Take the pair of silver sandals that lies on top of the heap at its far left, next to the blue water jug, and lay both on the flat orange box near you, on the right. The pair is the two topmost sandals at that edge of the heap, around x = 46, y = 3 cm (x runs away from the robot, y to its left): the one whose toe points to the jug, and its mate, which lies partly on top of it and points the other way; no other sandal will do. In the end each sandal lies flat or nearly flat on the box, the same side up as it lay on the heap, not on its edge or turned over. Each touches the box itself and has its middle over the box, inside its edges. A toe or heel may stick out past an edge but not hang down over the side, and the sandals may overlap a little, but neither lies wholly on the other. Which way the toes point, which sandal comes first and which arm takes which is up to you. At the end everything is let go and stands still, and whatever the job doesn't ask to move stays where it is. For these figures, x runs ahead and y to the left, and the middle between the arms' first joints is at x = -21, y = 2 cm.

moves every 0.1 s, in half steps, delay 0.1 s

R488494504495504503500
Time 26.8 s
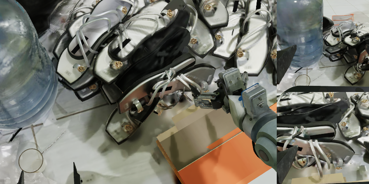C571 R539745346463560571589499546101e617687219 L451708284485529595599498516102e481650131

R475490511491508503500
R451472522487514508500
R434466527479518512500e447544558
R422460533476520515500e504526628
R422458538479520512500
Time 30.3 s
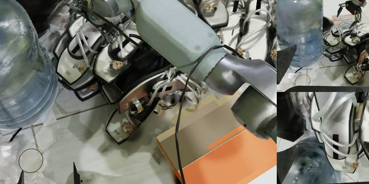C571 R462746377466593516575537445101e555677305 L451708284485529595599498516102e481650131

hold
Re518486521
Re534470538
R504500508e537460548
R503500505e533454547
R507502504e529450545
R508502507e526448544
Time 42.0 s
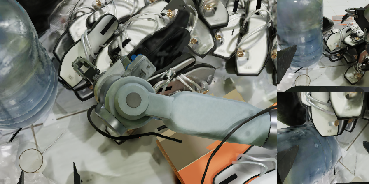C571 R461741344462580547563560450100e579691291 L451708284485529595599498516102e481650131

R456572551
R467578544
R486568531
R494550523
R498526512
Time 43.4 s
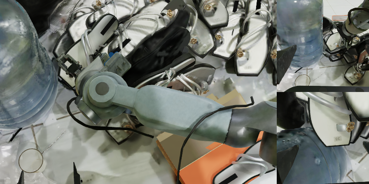C571 R453758352463580548563559450100e567689293 L451708284485529595599498516102e481650131

R503498505e508456559
R503498505e504454558
R504498506e503458547
R503498505
R503500503
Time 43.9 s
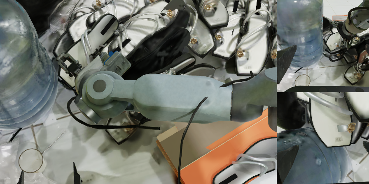C571 R453758353463579549563560450100e568681305 L451708284485529595599498516102e481650131

hold
hold
R501514509
R500528519
R501544523501498498500
R500550525
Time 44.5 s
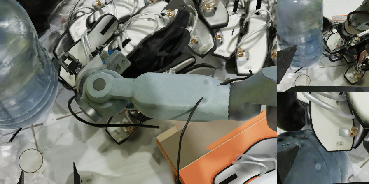C571 R452761356463579549564560452100e567680305 L451708284485529595599498516102e481650131

R499546523
R498538520
R495528515
R496522511
R495520509
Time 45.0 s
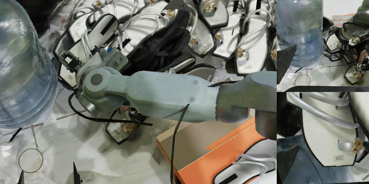C571 R451770361463579549564560452100e562682303 L451708284485529595599498516102e481650131

R496518507
R499512504
R502506501
R501504498498500499460
R501502498498500499460
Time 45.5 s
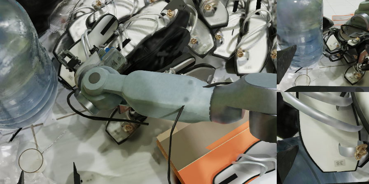C571 R450772362463579549564560452092e560682302 L451708284485529595599498516102e481650131

R502502501498500499460
R502500501500500500460
R500500500500500500460
R502500501500500500460
hold
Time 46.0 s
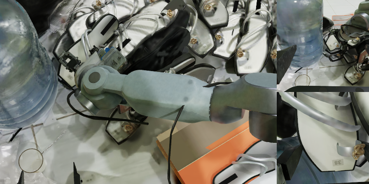C571 R450772362463580548565559452087e560681302 L451708284485529595599498516102e481650131

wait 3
R497494501
R494486500
R490480499500498500490
R487476496499494502490
R488470492497488503490
R490464486494484504490
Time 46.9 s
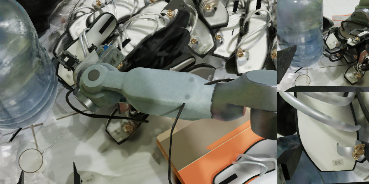C571 R449769360461580545566558453087e561680304 L451708284485529595599498516102e481650131

R495442496496488501490
R499426504497494497490
R498398512499498496490
R504384514499502491490
R520384504499504491490
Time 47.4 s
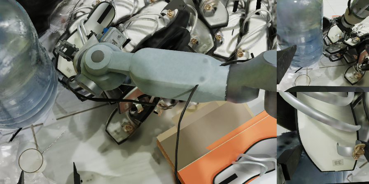C571 R452751361465585540571552453087e568673311 L451708284485529595599498516102e481650131

R534390492496504492490
R562430464494506494490
R574456447493506496490
R584484429491506495490
R583490426490506497490
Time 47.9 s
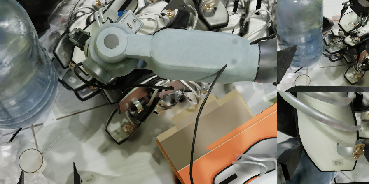C571 R468736355473588538571545446087e578666317 L451708284485529595599498516102e481650131

R584494424490506497490
R586496425491508495490e569514476
R586504425489508494490e565520469
R584510424487510496490
R588516432489512496490
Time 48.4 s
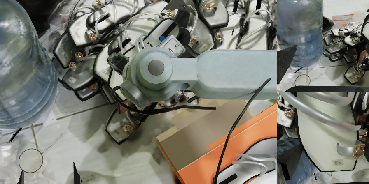C571 R494737336482593531567535435087e597669310 L451708284485529595599498516102e481650131

R584522431487510496490
R582534428485512495490
R582536436487514494490
R583546433485514493490
R580550436485514495490
